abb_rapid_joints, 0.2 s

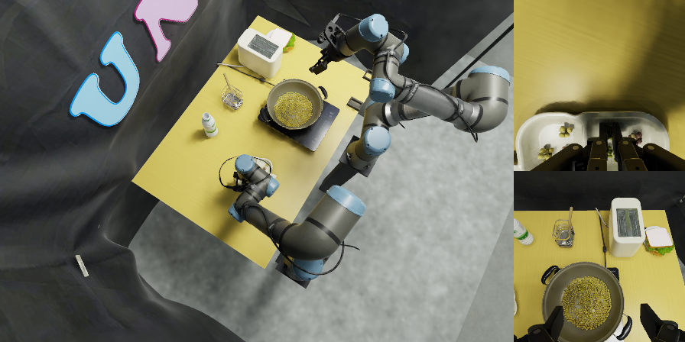R joints -73 -55 -111 -78 83 15, 379 -363 414, 47 0 -88, 0 -100 0, 87. L joints -98 -101 -129 -41 88 -119, 406 109 19, 0 0 -100, 94 35 0, 9. Camera 196 374 1440, 13 -22 -97, -85 -53 1
T_ROB_R: MoveAbsJ [-72.6,-54.8,-111.5,-77.6,82.8,15.1], vmax, fine, tool0;
T_ROB_R: g_MoveTo 87.3;
T_ROB_L: MoveAbsJ [-97.7,-100.7,-129.3,-40.5,88.3,-118.6], vmax, fine, tool0;
T_ROB_L: g_MoveTo 9.4;

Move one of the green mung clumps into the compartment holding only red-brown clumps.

T_ROB_L: MoveAbsJ [-99.4,-98.7,-126.3,-45.4,88.3,-120.3], vmax, fine, tool0;
T_ROB_L: g_MoveTo 0.0;
